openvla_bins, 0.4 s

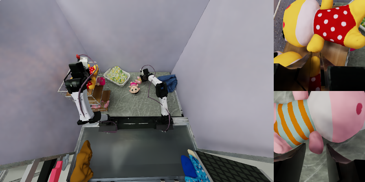R 94 -144 1142, -24 -5 97, 90 -38 20, 40. L -404 -121 638, -44 -45 78, 89 -8 45, 17. Camera 971, 1 -52 -86

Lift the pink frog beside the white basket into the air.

128 128 128 127 128 128 116 128 130 129 125 128 129 0
